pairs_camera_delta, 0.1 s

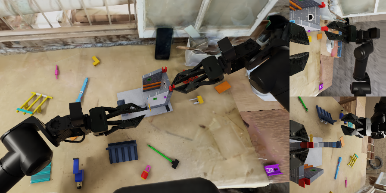R 112 -36 600, -85 38 36, -24 -89 39, 13. L -11 57 547, 95 -16 27, 26 89 -38, 17. Camera 718, 0 -40 -91

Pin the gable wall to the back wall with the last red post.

R: position x=-1 y=+4 z=+8 rotation rx=-0.1 ry=+0.1 rz=+0.0 grip=-13 | L: rotation rx=-0.1 ry=-0.1 rz=+0.0 grip=+1
